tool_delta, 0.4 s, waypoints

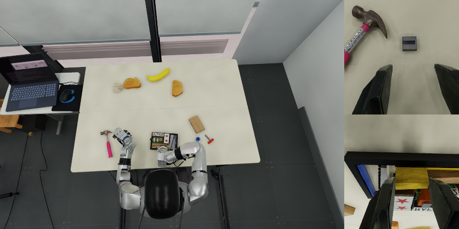R -49 1061 169, 2 94 34, -100 0 6, 35. L -326 1064 262, -56 65 52, 68 0 73, 47. Camera 1104, 0 94 35, 100 0 0

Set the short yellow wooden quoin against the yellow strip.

R499499505498498501489 L500500500499500501501
